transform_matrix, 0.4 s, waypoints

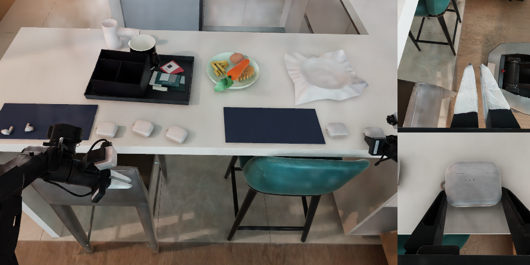R 592 -520 13, 82 5 -56, 7 -100 2, 59. L 358 201 68, 16 -81 -57, -98 -21 1, 8. Camera 5 15 751, 61 2 -79, 6 -100 2
right matrix: 0.562 0.069 0.824 0.592 0.052 -0.997 0.048 -0.520 0.825 0.016 -0.564 0.013; gripper: 0.059
left matrix: 0.126 -0.978 0.163 0.358 -0.552 -0.206 -0.808 0.201 0.824 0.012 -0.567 0.068; gripper: 0.008

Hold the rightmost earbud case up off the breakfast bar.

right matrix: 0.566 0.070 0.821 0.584 0.051 -0.997 0.049 -0.517 0.823 0.014 -0.568 0.036; gripper: 0.019
left matrix: 0.127 -0.979 0.163 0.358 -0.551 -0.206 -0.809 0.201 0.825 0.013 -0.566 0.068
